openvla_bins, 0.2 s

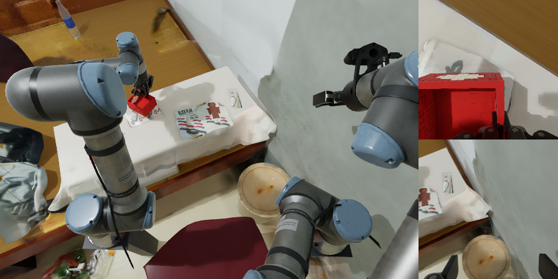R 341 -98 671, 0 2 100, 100 2 0, 87. L -298 -209 1157, 2 50 86, 53 -74 42, 7. Camera 963, -2 -51 -86

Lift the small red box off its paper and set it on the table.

128 128 128 128 128 128 254 169 101 144 128 143 153 1
